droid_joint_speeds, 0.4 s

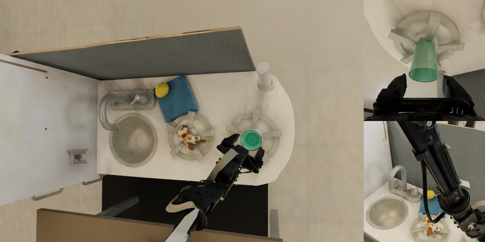R joints -31 27 35 -1 -7 1, 309 -192 105, 48 -30 -82, 50 87 -2, 56. Camera 353 -245 732, 2 31 -95, 2 -95 -31

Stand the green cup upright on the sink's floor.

[0.01, 0.33, -0.26, 0.14, -0.06, -0.10, 0.47]
